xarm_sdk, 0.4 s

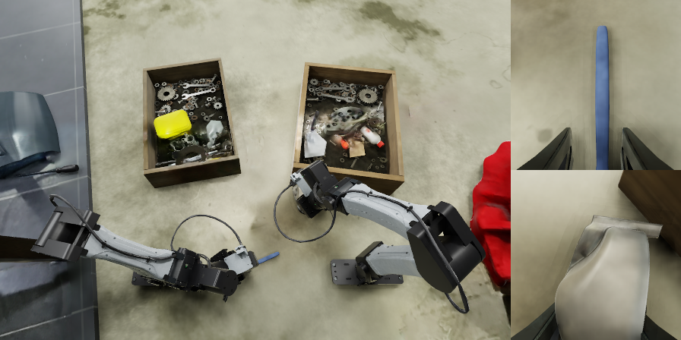R 211 -130 36, 27 22 -94, 62 -78 0, 42. L 17 64 27, 28 -60 -75, -91 -41 -1, 37. Camera -125 15 916, 46 2 -89, 0 -100 -2
right.set_servo_cartesian([210.6, -130.2, 36.3, -179.8, -20.5, 38.5])
right.set_gripper_position(360)
left.set_servo_cartesian([17.3, 64.4, 27.3, -179.0, -41.4, -66.2])
left.set_gripper_position(317)

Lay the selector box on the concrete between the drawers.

right.set_servo_cartesian([204.4, -131.0, 51.1, -179.8, -19.5, 38.2])
right.set_gripper_position(0)
left.set_servo_cartesian([17.0, 53.5, 21.7, -179.7, -44.3, -66.3])
left.set_gripper_position(311)
